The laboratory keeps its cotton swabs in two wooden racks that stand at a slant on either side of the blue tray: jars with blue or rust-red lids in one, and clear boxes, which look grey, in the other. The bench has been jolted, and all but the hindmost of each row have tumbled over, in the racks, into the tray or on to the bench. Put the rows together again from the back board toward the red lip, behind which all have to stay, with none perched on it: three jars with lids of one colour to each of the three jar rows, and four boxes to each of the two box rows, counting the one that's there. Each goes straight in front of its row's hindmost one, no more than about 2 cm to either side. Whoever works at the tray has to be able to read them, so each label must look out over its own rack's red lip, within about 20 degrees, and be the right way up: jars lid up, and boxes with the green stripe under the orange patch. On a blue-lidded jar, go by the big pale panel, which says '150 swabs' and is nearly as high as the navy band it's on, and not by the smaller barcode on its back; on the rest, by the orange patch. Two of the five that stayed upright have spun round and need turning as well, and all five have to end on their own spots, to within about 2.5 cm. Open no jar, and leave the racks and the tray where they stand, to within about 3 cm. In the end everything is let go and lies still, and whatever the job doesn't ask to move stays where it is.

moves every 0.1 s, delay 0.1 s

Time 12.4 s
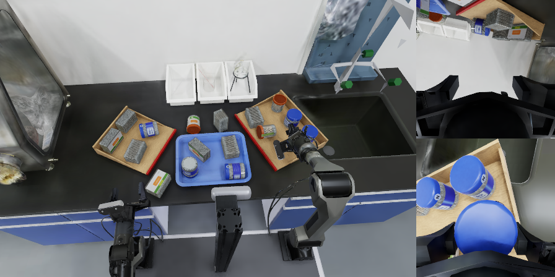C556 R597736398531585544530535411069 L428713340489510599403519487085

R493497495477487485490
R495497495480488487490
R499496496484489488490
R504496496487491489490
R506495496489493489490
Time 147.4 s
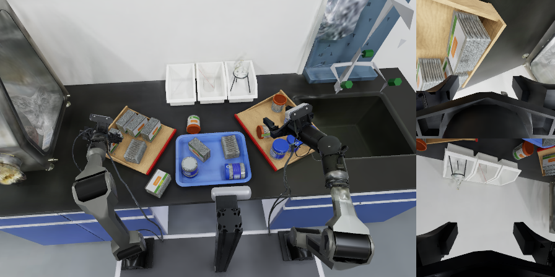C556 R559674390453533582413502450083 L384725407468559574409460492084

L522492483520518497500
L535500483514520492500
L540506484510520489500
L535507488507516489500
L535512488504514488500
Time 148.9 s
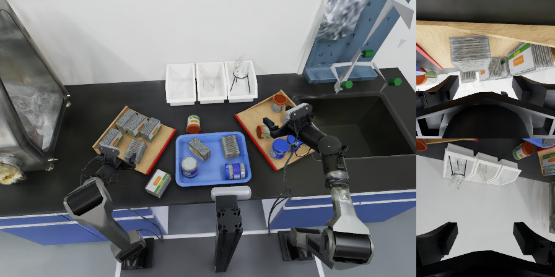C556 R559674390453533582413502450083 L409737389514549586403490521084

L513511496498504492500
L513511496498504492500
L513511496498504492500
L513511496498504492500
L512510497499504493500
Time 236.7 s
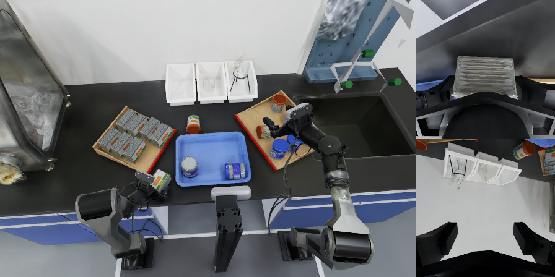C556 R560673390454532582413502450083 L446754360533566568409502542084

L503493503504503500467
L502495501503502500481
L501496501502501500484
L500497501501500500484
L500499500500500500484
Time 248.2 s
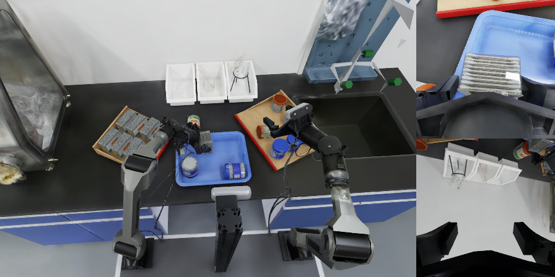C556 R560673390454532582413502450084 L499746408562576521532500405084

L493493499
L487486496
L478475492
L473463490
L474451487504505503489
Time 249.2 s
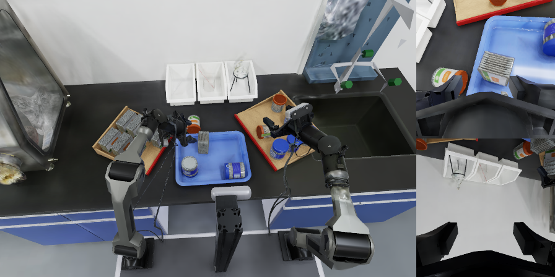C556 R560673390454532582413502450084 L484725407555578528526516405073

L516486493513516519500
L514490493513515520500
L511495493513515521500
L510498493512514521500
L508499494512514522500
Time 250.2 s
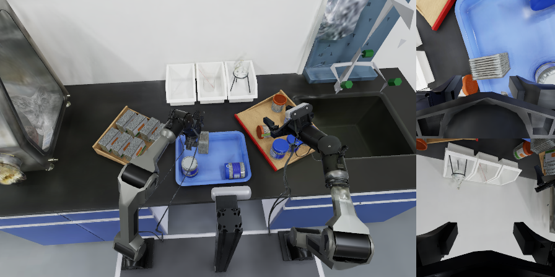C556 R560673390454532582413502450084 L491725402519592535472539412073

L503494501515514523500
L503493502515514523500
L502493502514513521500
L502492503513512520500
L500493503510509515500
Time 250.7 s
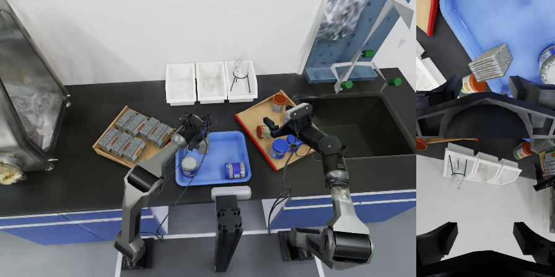C556 R560673390454532582413502450084 L493724401504590544450540423073

L499493504508506510500
L497495505506504507500
L497495505506504507500
L498494505506504507500
L498494505506504506500
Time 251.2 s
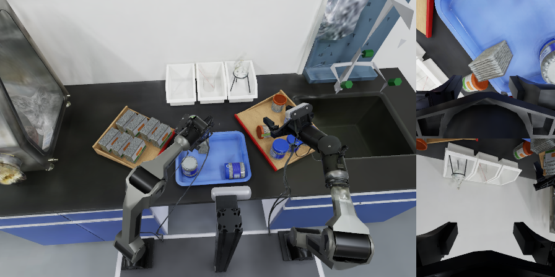C556 R560673390454532582413502450084 L493724401501589546446539426073

L498495504505504505500
L498496504504503504500
L499495503503502502500
L500495502
L501496501
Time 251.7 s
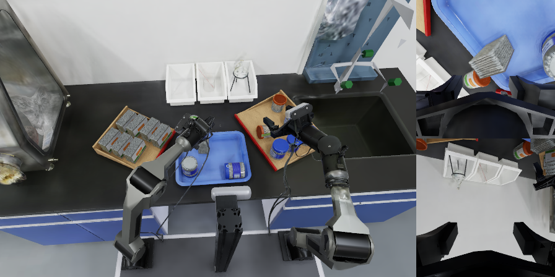C556 R560673390454532582413502450084 L493724402498587549443539428073

L501497501
hold
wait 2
L499502499501502504500
L497505497503504508500
L496509494504507513500
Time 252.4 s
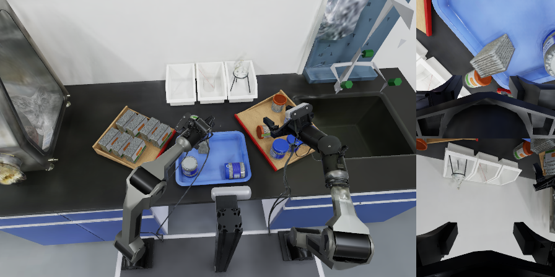C556 R560673390454532582413502450084 L493723402497586551439539430073

L495512492505509516500
L495513492506510517500
L496512493507511518500
L497511494507512518500
L498510494507512519500
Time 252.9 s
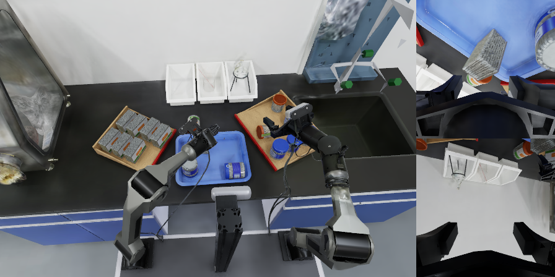C556 R560673390454532582413502450084 L493727399487580559421528445073

L500509495508513519500
L501508495508513518500
L502507495508512517500
L502506495507512516500
L501505496507510515500
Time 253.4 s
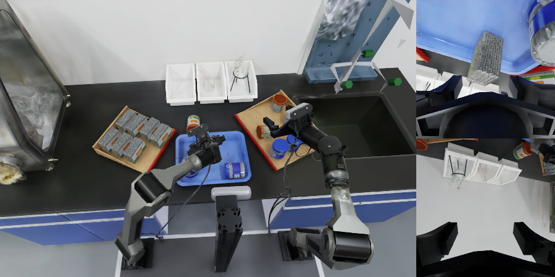C556 R560673390454532582413502450084 L496730397485572568408514465073

L500504497506508513500
L498503498505505511500
L496504499504503510500
L493504499502501507500
L491504500501499506500
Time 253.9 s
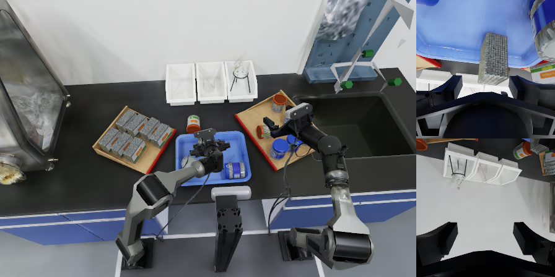C556 R560673390454532582413502450084 L500730396488566575402506479073

L488509507501497505500
L487514514501497505500
L485518519501496505500
L484520522501496505500
L484517521501495504500
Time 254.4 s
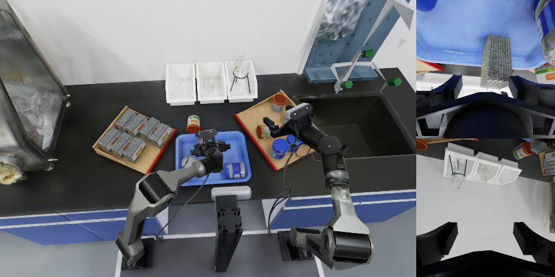C556 R560673390454532582413502450084 L500735399489565575402504482073

L485514519501495504500
L485514516501495503500
L485515513500495504500
L485514509499495504500
L485513507499495504500
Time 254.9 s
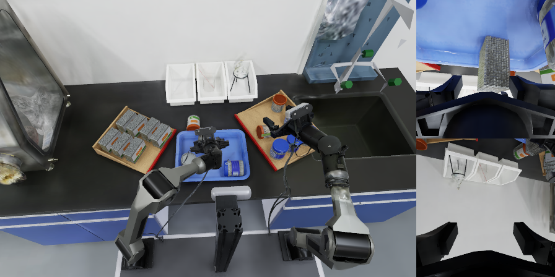C556 R560673390454532582413502450084 L499738403489565575402504482073

L486507505500495503500
L486503505501495503500
L486503505501495503500
L486503505501495503500
L487503504500496504460
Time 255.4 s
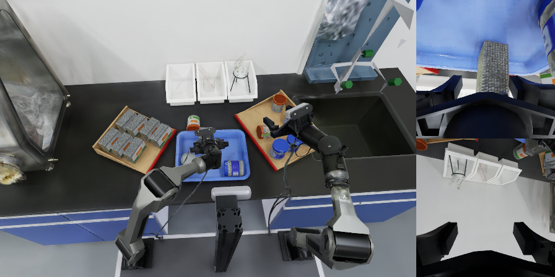C556 R560673390454532582413502450084 L498739404489565575402504481073

L490501502500497503460
L494501501500498502471
L497501500500499501489
L498501500
hold
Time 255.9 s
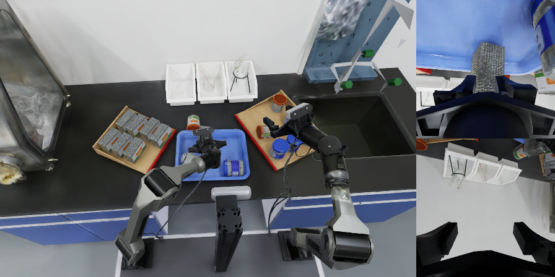C556 R560673390454532582413502450084 L496739404485565575402502479030

hold
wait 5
L500490500
L500481500
L496467501500498496500
L492456501499496492500
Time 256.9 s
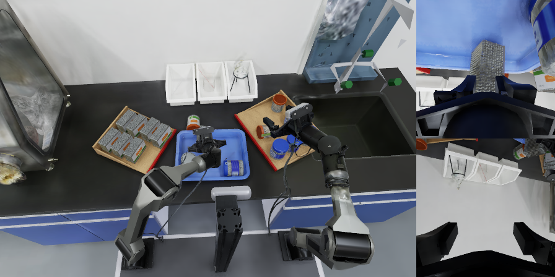C556 R560673390454532582413502450084 L495736405484565575403501478029

L486455503499492486500
L482460504498490482500
L489475502498493486500
L498486500499498491500
L505493499500501495500
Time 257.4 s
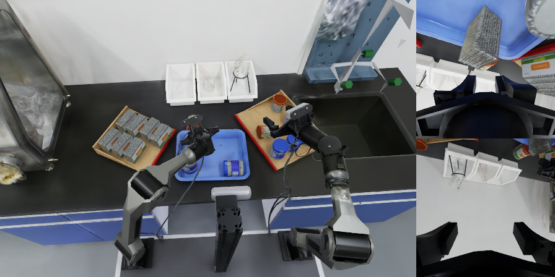C556 R560673390454532582413502450084 L487724407483568571408515464029

L509495498501503496500
L509495499501503497500
L509495499501503497500
L508496498501503497500
L507497499501503498500
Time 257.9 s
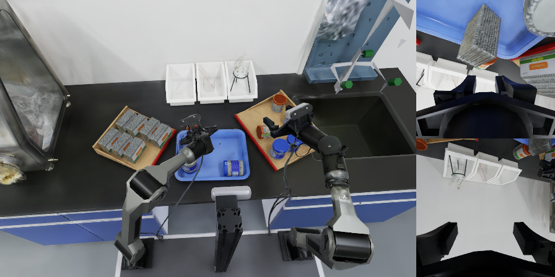C556 R560673390454532582413502450084 L487723407484568572408516464029

L506499499
L504501499
L502502499
hold
hold
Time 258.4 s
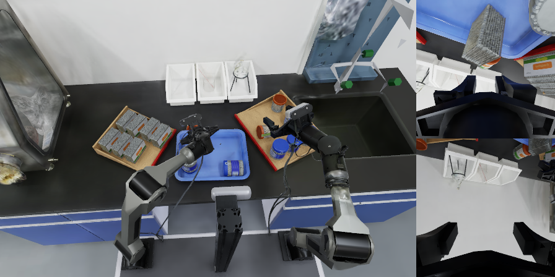C556 R560673390454532582413502450084 L489722406486568572408518466029

hold
hold
hold
L496501500500504501540
L491501500500507503540
L485502501501512505528
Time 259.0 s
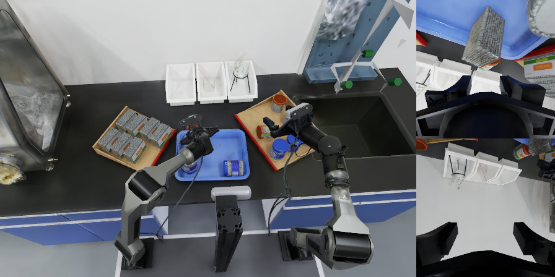C556 R560673390454532582413502450084 L489723406488568572406517469053

L481501502502515506509
L479502500503517507500
L480502498504519507500
L483503495504520507500
L485504493503520506500
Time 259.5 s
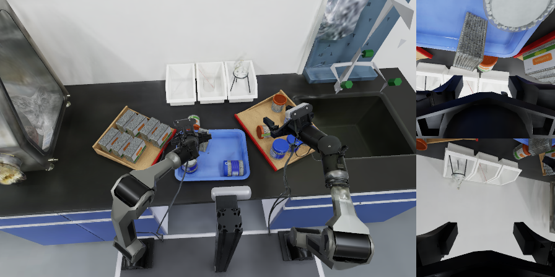C556 R560673390454532582413502450084 L482724403500566575401509492071

L490503495502514504500
L493503495502512502500
L494503495501510501500
L495503494501510501500
L495503496501508501500
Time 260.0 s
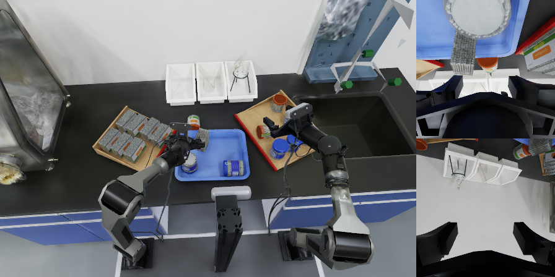C556 R560673390454532582413502450084 L478725399513564575401503515071

L496504496500506500500
L497504496500506500500
L497504495500506500500
L497504495500505499500
L498504498499502498500
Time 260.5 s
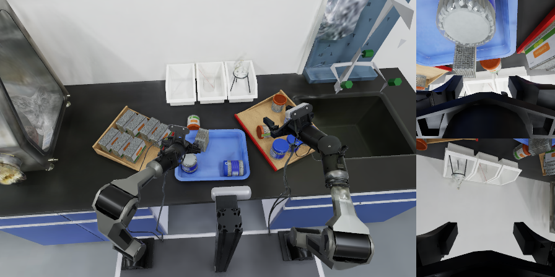C556 R560673390454532582413502450084 L477725396520564574404499526071

L499503501
L500503503499499497500
L500503503498498497500
L500503502498498496500
L499503502498498496500
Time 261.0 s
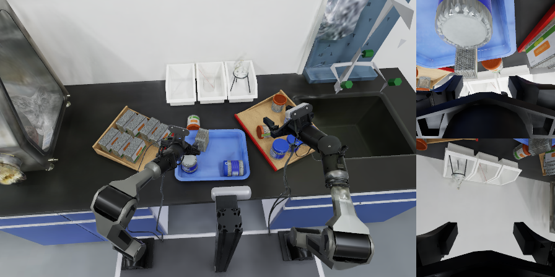C556 R560673390454532582413502450084 L477725396521564574404498529071

L500503503498498496500
L500503502499498497500
L501503501
L501502501
L501502500
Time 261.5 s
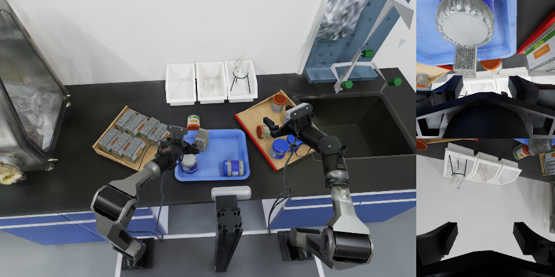C556 R560673390454532582413502450084 L477726396521563574403502526071

hold
hold
hold
hold
L511505503499501501500
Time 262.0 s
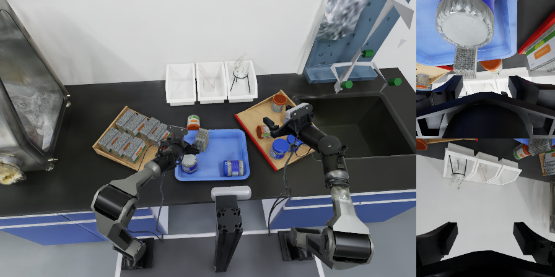C556 R560673390454532582413502450084 L477726396521563574404502526071

L523509505499502501500
L531510507499503501500
L534508507
L528505506501502501500
L522502505
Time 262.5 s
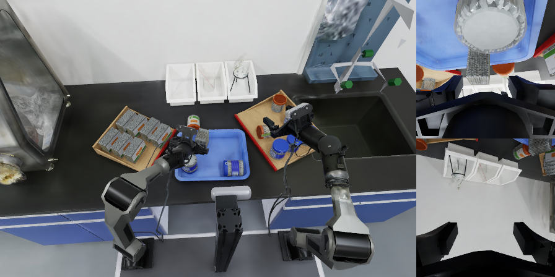C556 R560673390454532582413502450084 L488731399525565572405502531071

L511498504
L504495503
L501500508
L502505514502498501500
L503508518
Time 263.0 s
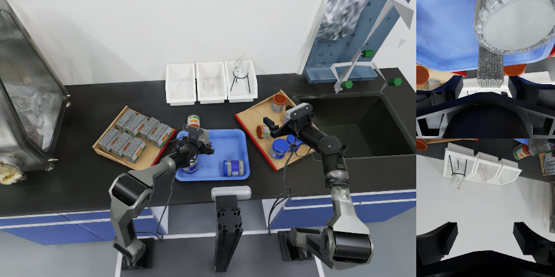C556 R560673390454532582413502450084 L492734401526565571405502532071

L503508520502498501500
L502504519503498500500
L501501517503498500500
L499498515503498500500
L498495513503497500500
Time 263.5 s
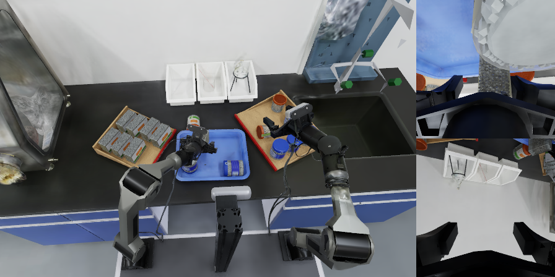C556 R560673390454532582413502450084 L496741406527566570406502533071

L496492510503497500500
L495490508503497500500
L494489507503497500500
L494488506504497501500
L494488506504497501500
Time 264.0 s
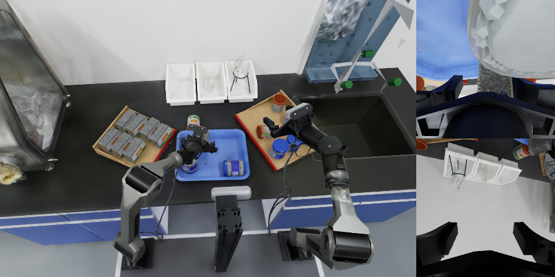C556 R560673390454532582413502450084 L496742407527566570406503534071

L494488506504497501500
L494489506503497501460
L495490505503497500460
L497492503502498500472
L498495501501499499484
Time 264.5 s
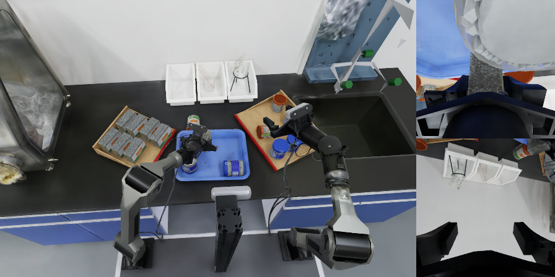C556 R560673390454532582413502450084 L495741409525565572405502531045

L499496501501500500484
L500497500501500500484
hold
hold
hold
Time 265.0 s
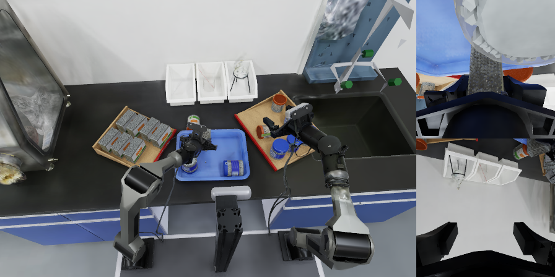C556 R560673390454532582413502450084 L495739409525564573405501531045

hold
L500496499
L500492499
L500484500
L500477501
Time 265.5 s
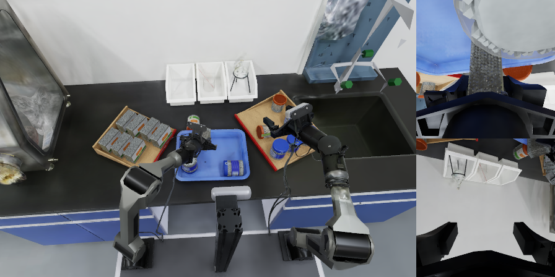C556 R560673390454532582413502450084 L494738409524564573405500531045

L497461505501496494490
L494449507501493488490
L497461507501495489490
L503478505501499492490
L508492502502503495490
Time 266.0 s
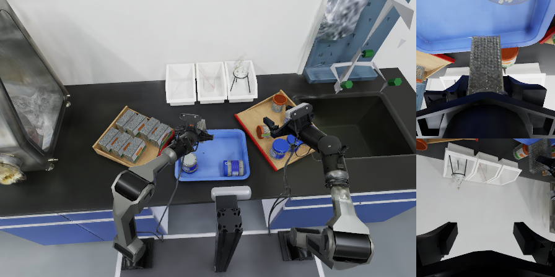C556 R560673390454532582413502450084 L489724410519563575402506521045

L511496502502504496490
L512495502503504496490
L511495502503505496490
L511495502503504496490
L509497502502504497490
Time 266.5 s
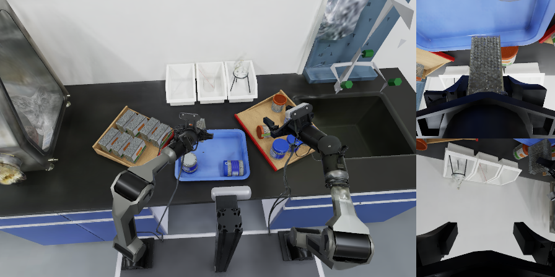C556 R560673390454532582413502450084 L490724411521563575402507521045

L506499501501502498490
L503500500
hold
hold
hold
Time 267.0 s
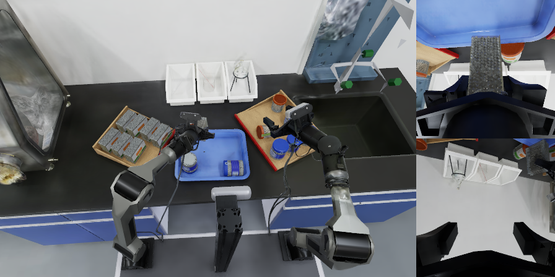C556 R560673390454532582413502450084 L491723411524561576403509523045

L496492503500497497490
L492483505500494493490
L485472509501490488490
L481463510502487484490
L477459510501485482490
L475459509500484481490
L473465507498484480490
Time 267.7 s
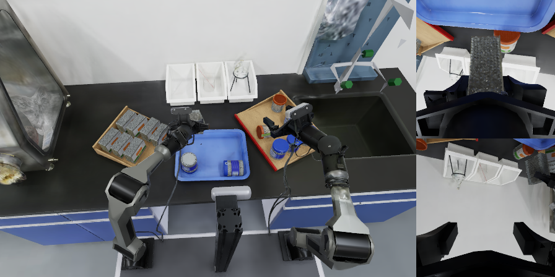C556 R560673390454532582413502450084 L484712415522555580404527507045

L472471506497484480490
L472477504496484480490
L473481503496484480490
L474485501495484479490
L474487500495485479490
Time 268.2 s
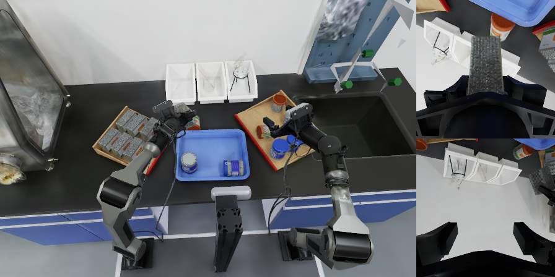C556 R560673390454532582413502450084 L472705416516555582415550483045

L475491498494485479490
L476495496494485480490
L476500495493485480490
L477503494493485480490
L478504493493485480490
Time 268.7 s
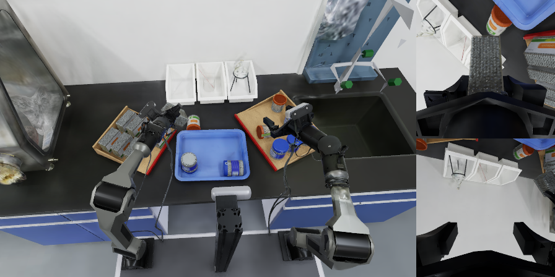C556 R560673390454532582413502450084 L461704414512559580436567461045

L479504493493485479490
L480504493493485479490
L480505493493485479490
L482505492493485479490
L483505492493485479490
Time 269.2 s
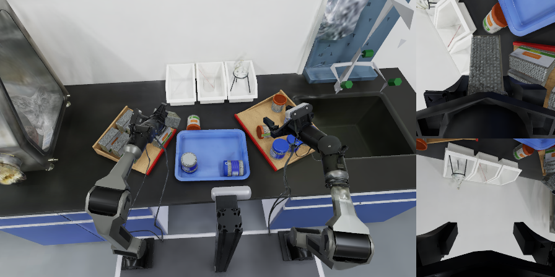C556 R560673390454532582413502450084 L452707411511563577466575443045

L484505491494485479490
L484505491494485479490
L485505491494485478490
L486505492494485478490
L487505492494485478490
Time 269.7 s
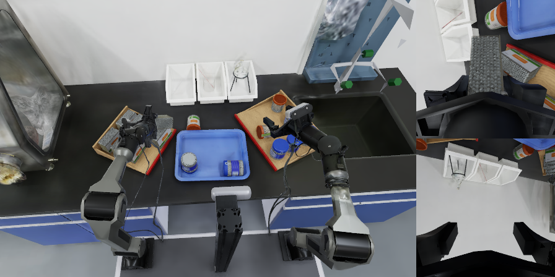C556 R560673390454532582413502450084 L445708407512566574498575434045

L488505491494484478490
L489506491494484477490
L490507490494485477490
L491509490493485476490
L492510490493485476490
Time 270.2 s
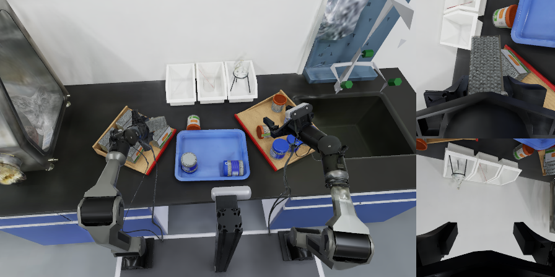C556 R560673390454532582413502450084 L440709403513566574528569433045

L493512489492485476490
L493514488492485476490
L495517487491485476490
L496519487490485475490
L498523486489485475490
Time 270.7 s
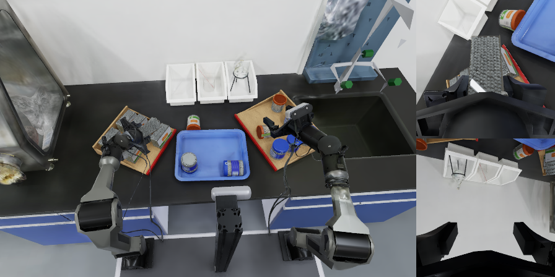C556 R560673390454532582413502450084 L434713398516568572561551439045

L499527484489485475490
L501531482488485476490
L502533482487486476490
L504524488490490481490
L506522489490492483490
